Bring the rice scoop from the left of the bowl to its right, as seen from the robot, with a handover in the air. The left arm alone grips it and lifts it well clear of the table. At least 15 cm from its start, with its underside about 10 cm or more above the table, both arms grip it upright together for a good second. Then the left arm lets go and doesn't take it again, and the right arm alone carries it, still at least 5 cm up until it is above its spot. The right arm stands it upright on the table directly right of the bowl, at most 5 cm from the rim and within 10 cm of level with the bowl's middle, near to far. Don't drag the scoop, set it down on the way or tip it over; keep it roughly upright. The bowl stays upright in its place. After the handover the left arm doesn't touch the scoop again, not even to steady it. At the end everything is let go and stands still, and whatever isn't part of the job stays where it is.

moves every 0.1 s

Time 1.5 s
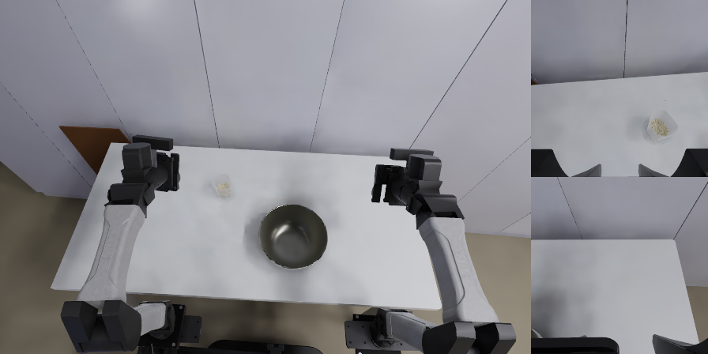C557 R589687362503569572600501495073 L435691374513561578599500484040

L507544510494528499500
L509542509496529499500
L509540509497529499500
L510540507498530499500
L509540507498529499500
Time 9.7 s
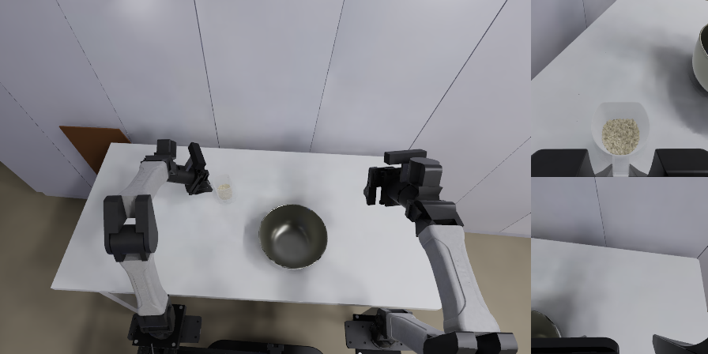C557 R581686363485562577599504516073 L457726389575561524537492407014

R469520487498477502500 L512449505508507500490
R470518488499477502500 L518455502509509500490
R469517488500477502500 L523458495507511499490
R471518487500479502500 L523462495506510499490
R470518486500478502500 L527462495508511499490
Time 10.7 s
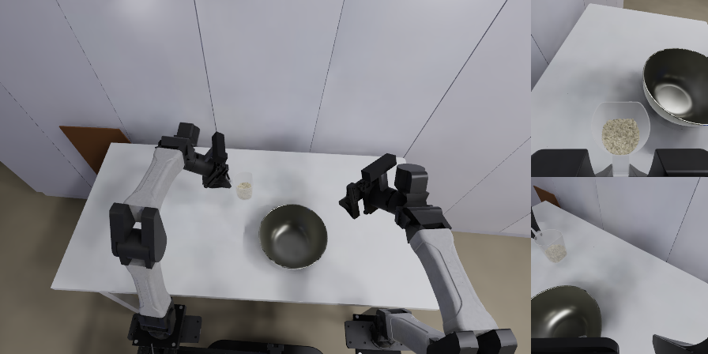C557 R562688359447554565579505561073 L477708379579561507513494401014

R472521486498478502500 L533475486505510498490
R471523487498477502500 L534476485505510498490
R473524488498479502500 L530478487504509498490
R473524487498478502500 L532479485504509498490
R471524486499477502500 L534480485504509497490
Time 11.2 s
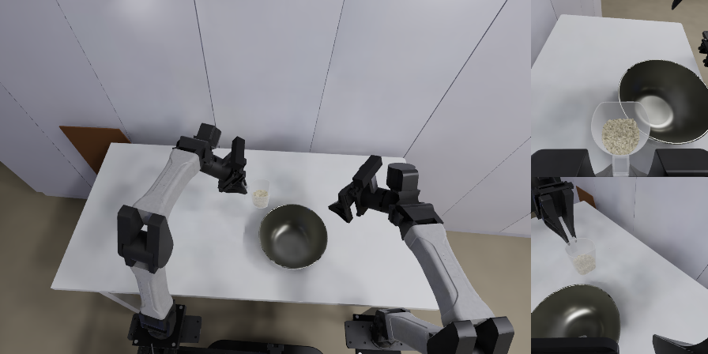C557 R553689358431550553563504578073 L490704372579561496499495400014

R474523487499479502500 L530482487503508498490
R474522487499479502500 L531482487503508498490
R476523488498480502500 L529483488503507497490
R477522489498481501500 L527487488502506498490
R481518491499485501500 L522489491502505498490
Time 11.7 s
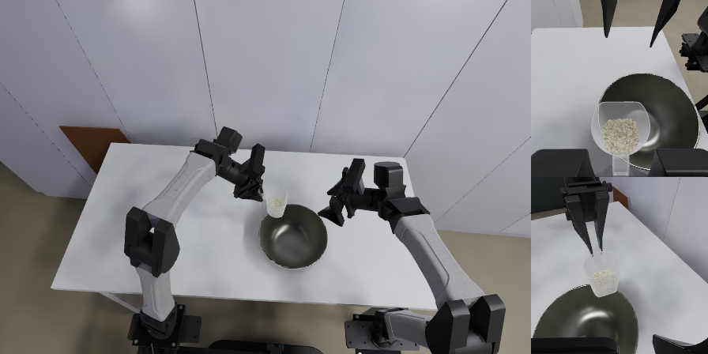C557 R544694356420547537544504590073 L502702365579560487487496401014

R483513492500486501500 L518489495502504498490
R485512494500487502500 L515489498502503498490
R486511495500488502500 L514490499502502498490
R487509496500490501500 L513493499501502499490
R487506496501491501500 L511494499
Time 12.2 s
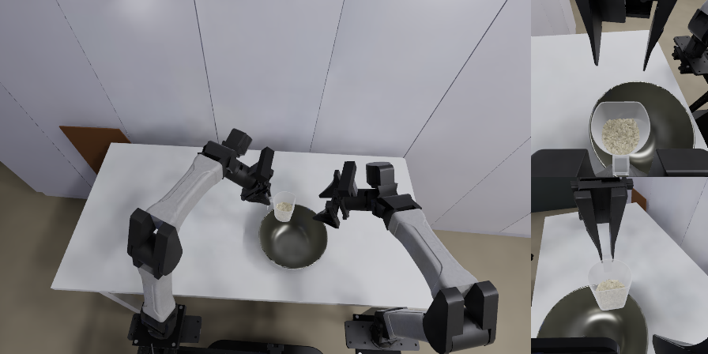C557 R540696355416546528533504594073 L507701361578560484482497402014

R488505497501491501500 L511494500501502499490
R489506498501491501500 L510496500
R490506498500492501500 L510496501501502499490
R491507497499493501500 L508497502
R493506496499495501500 L506497504
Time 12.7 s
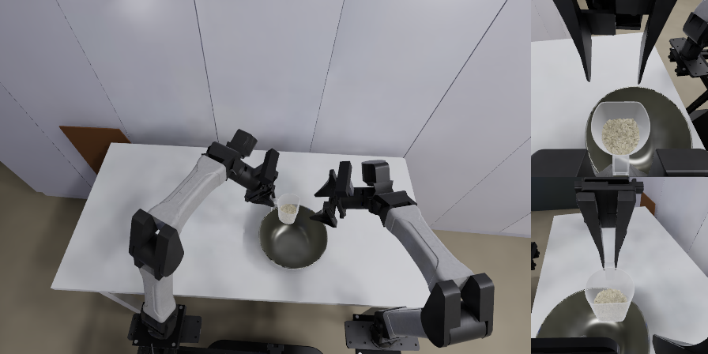C557 R538697356413544523527502596073 L509700360578560482479498402014

R495506496498496501500 L504499505
R495505496498497500500 L503499505
R495506497498497500500 L503499505
R496506497498497500500 L503501504
R497505497 L502503502
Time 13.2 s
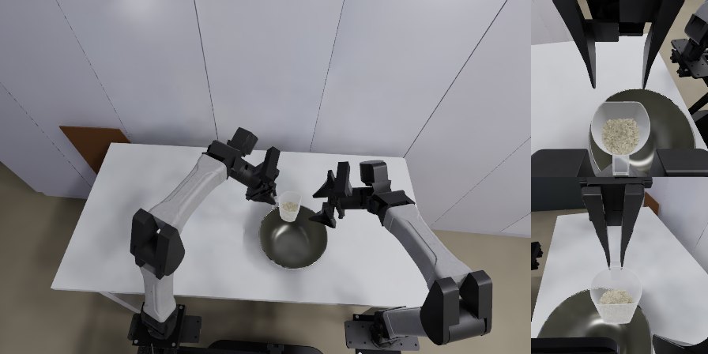C557 R537698355413544521525503597073 L510699361579559483479499402014

R498503498 L501503500
hold
hold
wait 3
R493506502
R486512504500499500500
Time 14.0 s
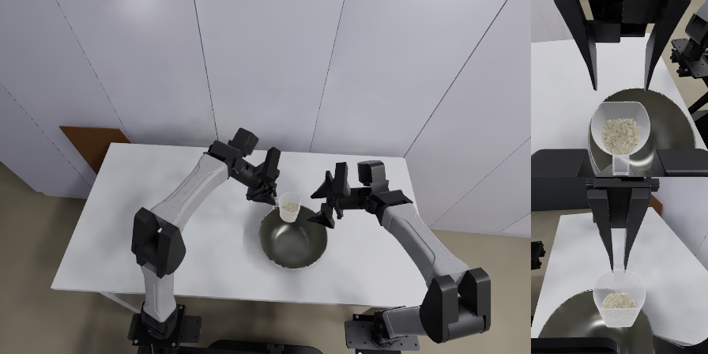C557 R535698356412543519522501598073 L510700361579559483480498402014

R478517504499499500500
R478522502496500499500
R481524500495501498500
R489523499494503497500
R493521499494504497500
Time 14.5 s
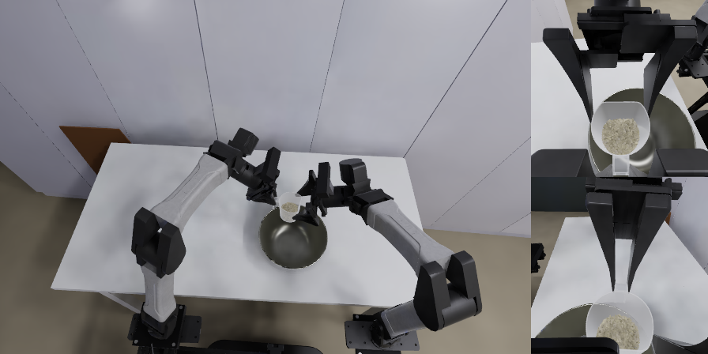C557 R525701358410541515517499599073 L510700361579559483480498402014

R494520499495504497500
R495520499495504497500
R496521499495504496500
R498520499495505497500
R498519499496505497500
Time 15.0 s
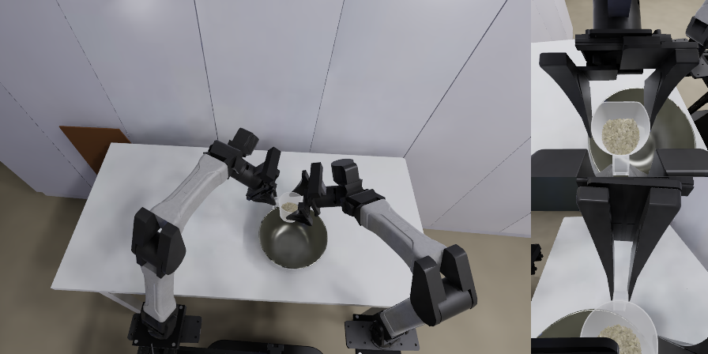C557 R520703359410541516517499599073 L510700361579559482480498402014

R498519499496504497500
R499520497495504497500
R502520498495504497500
R504517497495504497500
R505516497495504497500
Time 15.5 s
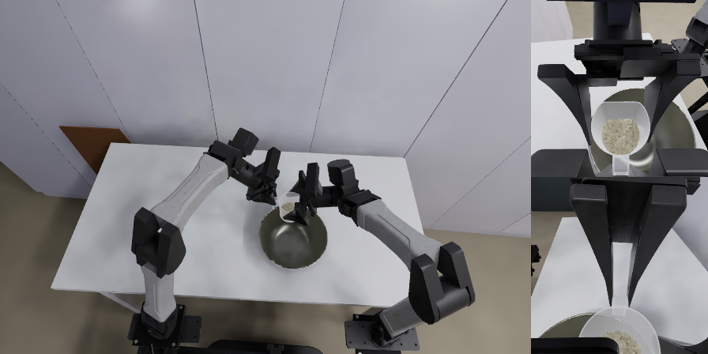C557 R519704359410542516517500598073 L510700361579559482480498402014

R505516497496504497500
R505516497496503497500
R505516497496503497500
R504513498496503497500
R503509499498502498500
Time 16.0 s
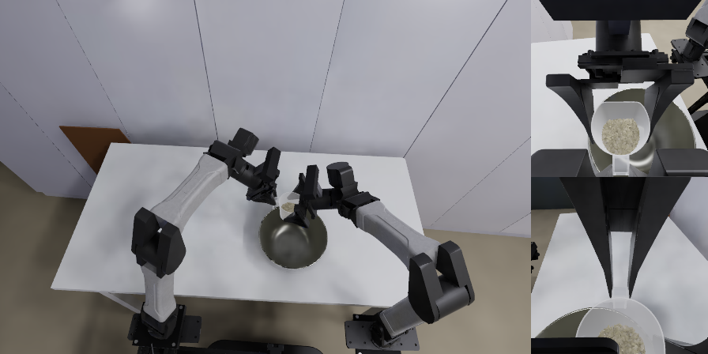C557 R520707359412544517520502598073 L510699361579559482479498402014

R502504500
hold
hold
hold
R500499500500500501460
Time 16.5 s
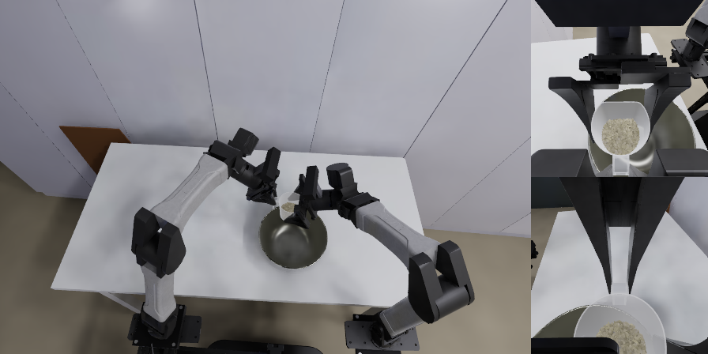C557 R520708359412545517520503598069 L510700361579559482480498402014

R500499500500500501460
R500499500500500500460
R500499500500500500460
R500498500500500500460
R500499500
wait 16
L500500500500500500532
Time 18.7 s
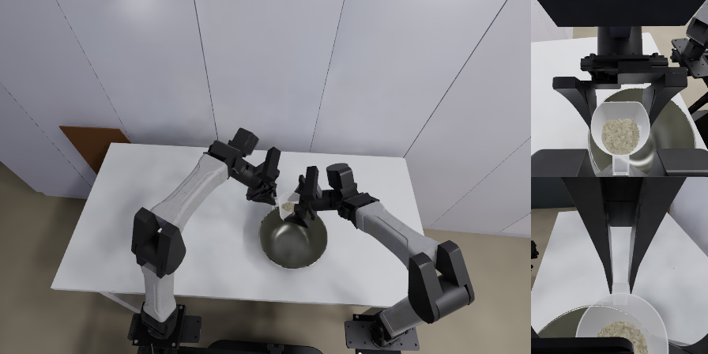C557 R520708358412545517520503598064 L510700361578559483480498402016

L500500500500500500532
L500500500500500500528
R499497502 L498502502501499502506
R499497502 L497502503
R499497502 L497502503
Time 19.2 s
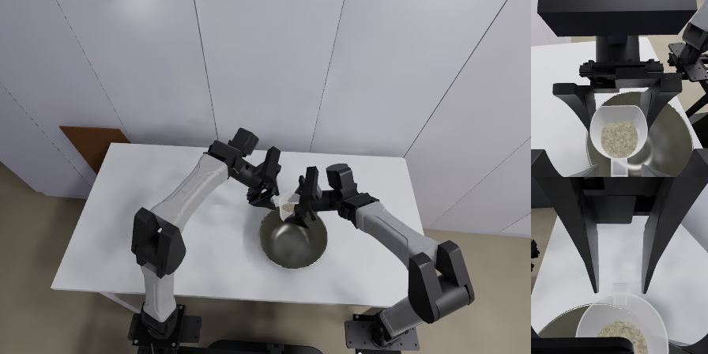C557 R520709358413546516520504598064 L511699360580558481479497402046

R499497502 L497502503
R499497502 L497503502
R506497501 L493500503
R513497500 L490496503
R527497497501504501490 L484489505
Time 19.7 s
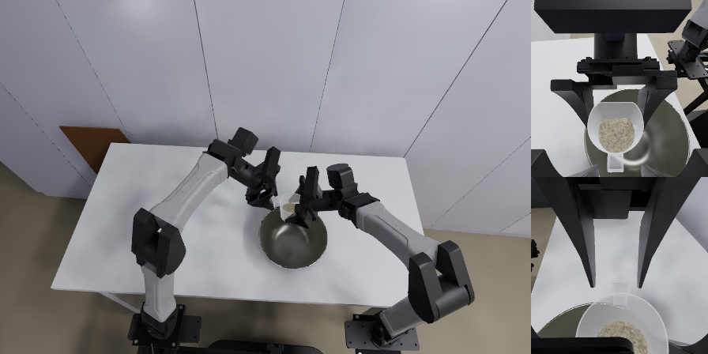C557 R521709358413546517521504598064 L509698359578560481479496402046

R539496496501508501490 L479486507
R537496492501507501490 L479489510
R537498490501508501490 L480491510503499498500
R540503489500509500490 L481492505
R543504489499511500490 L481490503
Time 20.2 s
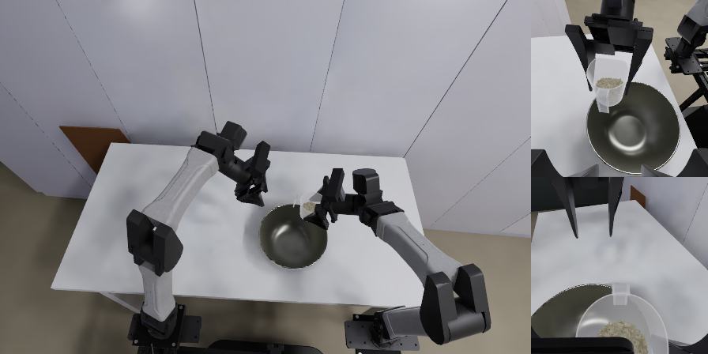C557 R537706358416545531536502593064 L502694360577561482480495402046

R544504490499511500490 L483489502502495497500
R543506490499512500490 L485489501503490496500
R542508491499511500490 L484492495501487497500
R541512490499511500490 L481496487496482499500
R541515491499511500490 L478501486494479500500
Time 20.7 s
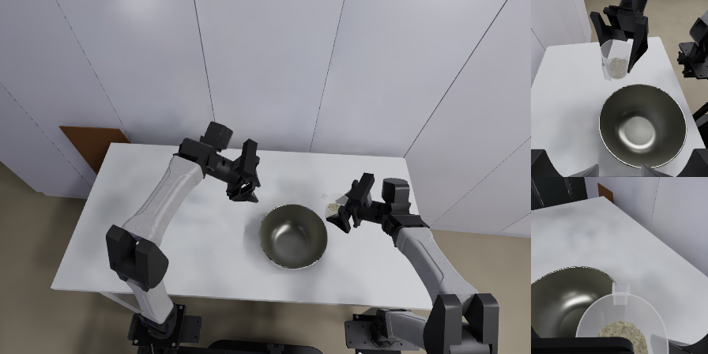C557 R555707358425545548554502584064 L497688360581558496492505400046

R529514490499507501490 L481505488492482501500
R521523490499507501490 L481507489491482502500
R515532490499508501490 L482509491493482501500
R511543489498509501490 L485511493493486502500
R507549489495510501490 L488510495493490502500
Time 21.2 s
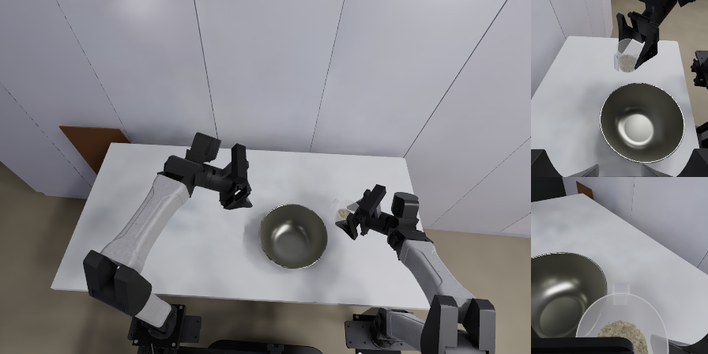C557 R563716357430542558563498577064 L492687356581558509509503400046

R505549490494510501490 L492510500494494501500
R503551490492507501490 L493512501495496501500
R502549488491505500490 L494511501496497501500
R500543487492503500490 L494511501497497501500
R499535488493502500490 L495508500497498500500
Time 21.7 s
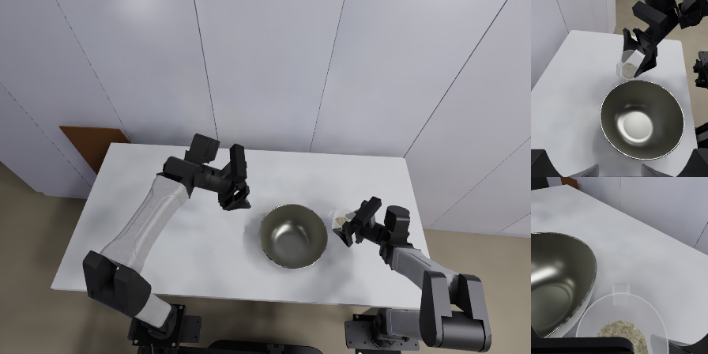C557 R565730358435543563569499572064 L491689356580559510513499401046

R498530488494501500490 L497505500
R498523488495500500490
R498521487495500500490
R498520488496500500490
R498521488495500500490
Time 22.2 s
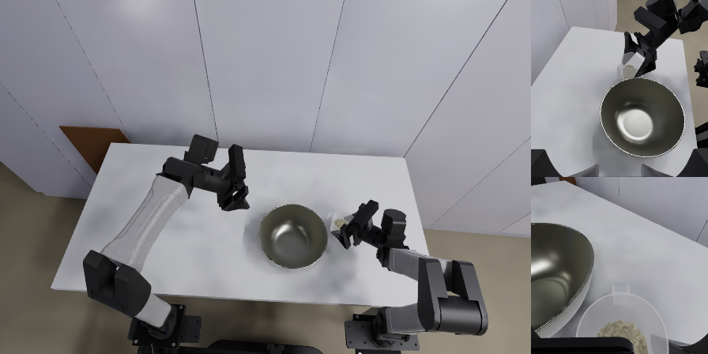C557 R564735358435543563570499572064 L490690356580560510514498401046

R498522487494500500490
R498521487495500500490
R498520487496500500490
R498517487495499500490
R498514487495499500490
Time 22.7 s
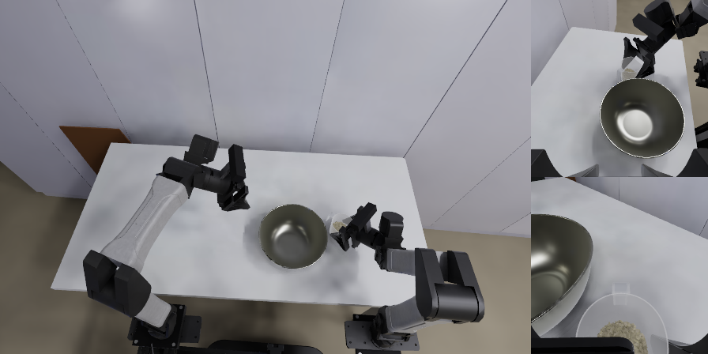C557 R564738358436543563570500572064 L490690356580559510514498401046

R498511488496499500490
R498511488496499500490
R498511488496499500490
R498510488496499500490
R498508490497499500490
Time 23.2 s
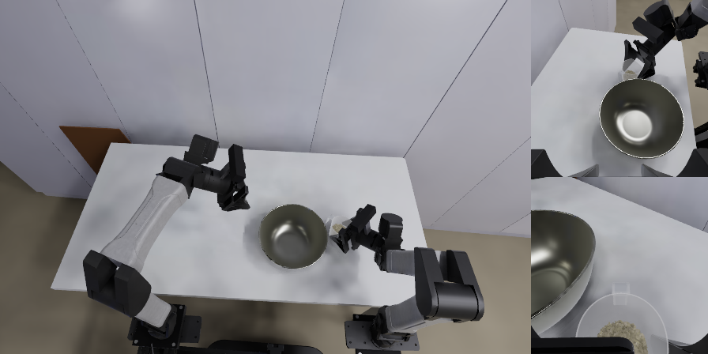C557 R564740356435545562570502572064 L491690356580559510514498401046

R498505493
R499503496
R499502498
hold
hold
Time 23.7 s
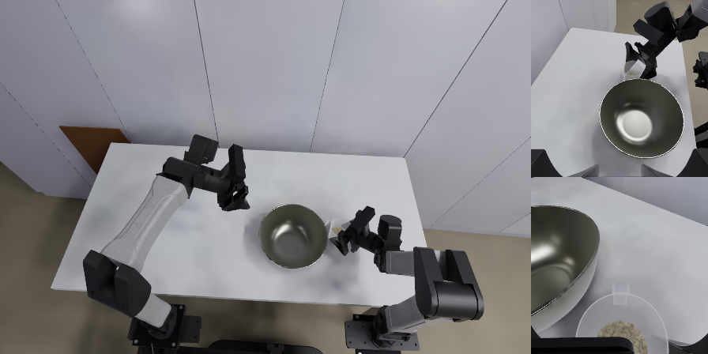C557 R564741355435546561569503572064 L491690356580559510514498401046

hold
R500501500
R500503500
R500505500
R500506500
R500507499
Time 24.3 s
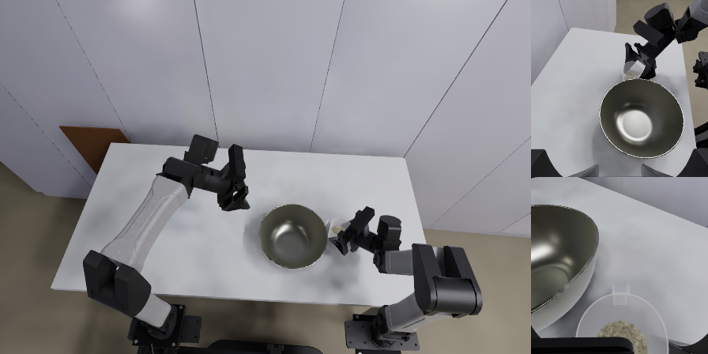C557 R564742355435544562569501572064 L491690356580559510514498401046

R500500500500500500490
R500500500
hold
hold
R500500500500500500514
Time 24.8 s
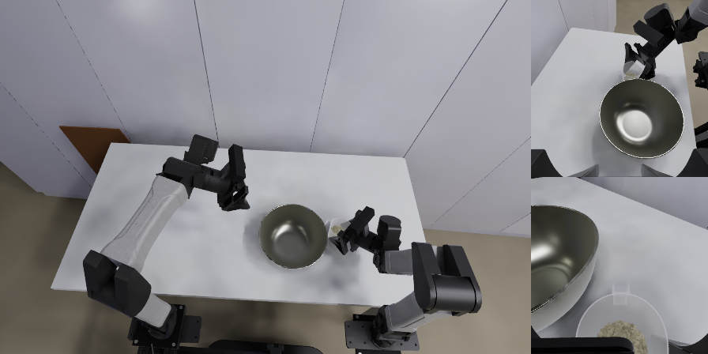C557 R563742356435544562569501572064 L491690356580559510514498401046

R500500500500500500511
R500500500500500500510
hold
hold
hold
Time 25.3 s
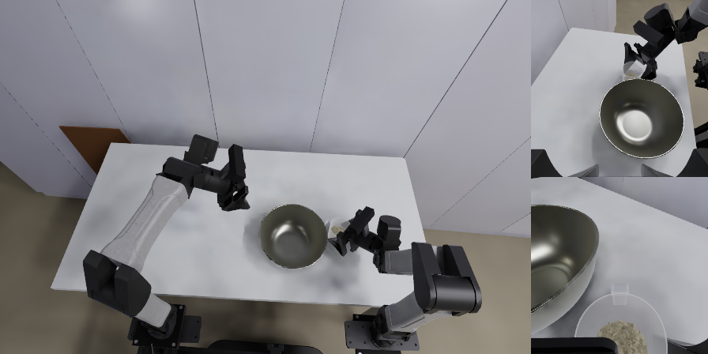C557 R563742355435544562569501572074 L491690356580559510514498401046

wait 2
R505499501
R509498501
R515497498
R520494498503500500500
R525488494505500500500
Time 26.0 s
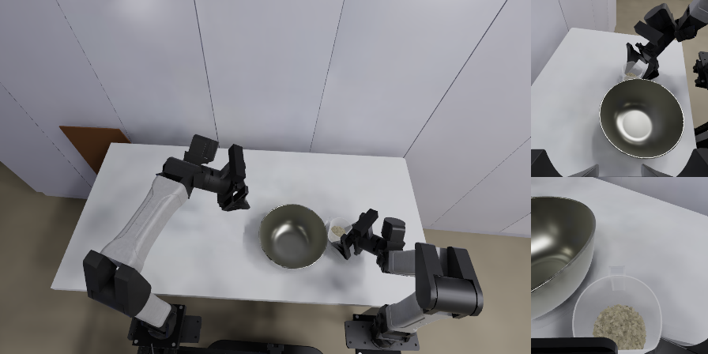C557 R567744352435547560570506571074 L491690356580559510514498401046

R527485490506499500500
R524480489507498499500
R518477489507496499500
R512467492509496499500
R510457498511497498500
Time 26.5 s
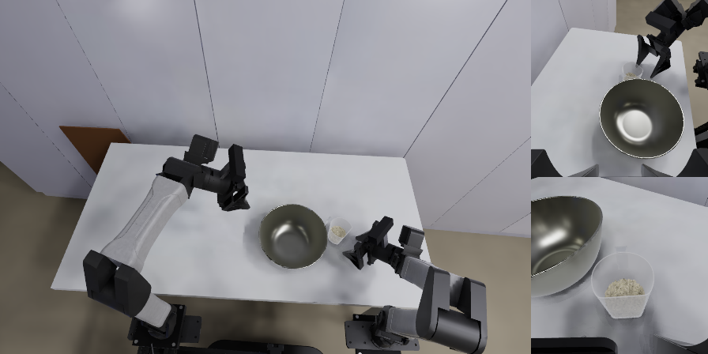C557 R574739342434548558570511571074 L491690356580559510514498401046

R507443505512498498500
R506435509512499497500
R506450512511499497500
R507469513510500498500
R506486510506500499500
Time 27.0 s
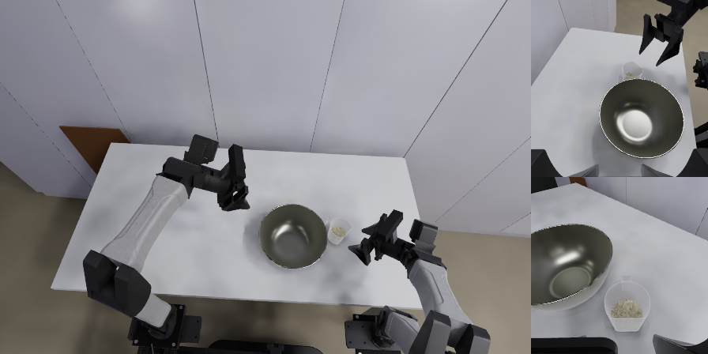C557 R574724342433545559568504573074 L491690356580559510514498401046

R505490507504501499500
R505490507504501499500
R505490507504501499500
R505491507504501499500
R503492505503500499500
R502495503
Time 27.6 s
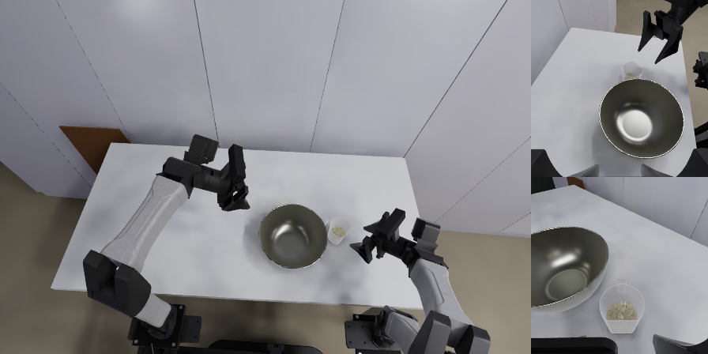C557 R575722344434544561569502573074 L491690356580559510514498401046

R501497502
hold
hold
hold
hold
